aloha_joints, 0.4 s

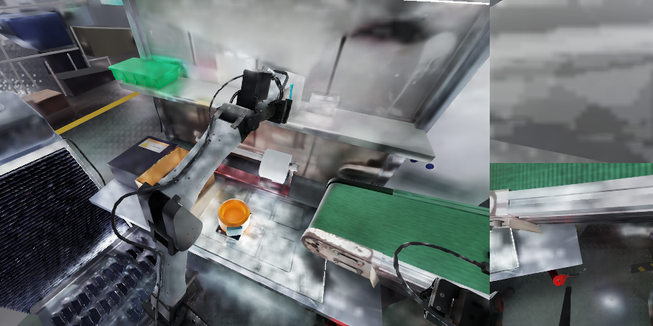R joints -12 78 98 -83 -6 -11, 281 -270 311, 46 1 -89, 1 -100 -1, 98. L joints 0 111 127 -32 -1 0, 565 236 439, 96 2 -27, 3 -100 0, 72. Camera 26 11 731, 61 39 -69, 55 -84 1
[-0.002, 1.930, 2.224, -0.560, -0.020, -0.008, 0.73, -0.207, 1.359, 1.706, -1.447, -0.106, -0.184, 1.00]

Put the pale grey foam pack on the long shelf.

[0.009, 1.983, 2.299, -0.595, 0.000, -0.003, 0.67, -0.207, 1.359, 1.706, -1.447, -0.106, -0.184, 1.00]
